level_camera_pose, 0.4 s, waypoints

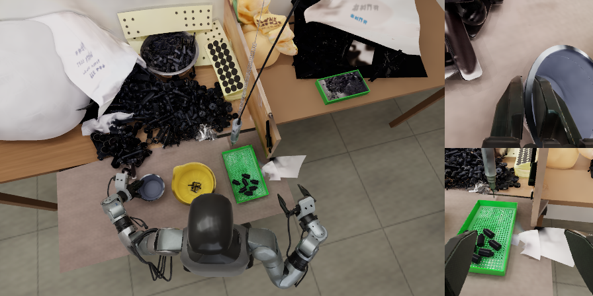R 266 913 153, -39 29 88, 92 3 40, 82. L -339 1056 219, 42 61 67, 90 -37 -24, 8. Camera 1108, 1 94 34, 100 -1 0
R566728288461529588592503540082 L415764305542561567590463476008

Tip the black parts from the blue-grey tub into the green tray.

L415766304542562566590464476000
